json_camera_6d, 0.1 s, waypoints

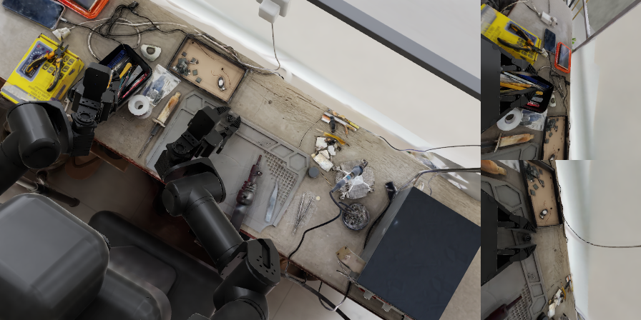R -25 -108 1370, 53 -47 70, 73 68 -9, 27. L -322 -204 1295, 3 -64 77, 93 30 22, 32. Camera 1363, 0 -14 -99
{"right": {"position": [-0.025, -0.108, 1.370], "rotation": [0.433, -0.558, -0.708, 0.726, 0.681, -0.092], "gripper": 0.027}, "left": {"position": [-0.322, -0.204, 1.295], "rotation": [0.373, -0.710, -0.597, 0.927, 0.303, 0.219], "gripper": 0.032}}

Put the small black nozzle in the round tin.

{"right": {"position": [-0.024, -0.109, 1.369], "rotation": [0.428, -0.567, -0.704, 0.728, 0.678, -0.103], "gripper": 0.009}, "left": {"position": [-0.274, -0.209, 1.293], "rotation": [0.428, -0.687, -0.588, 0.900, 0.381, 0.210], "gripper": 0.084}}
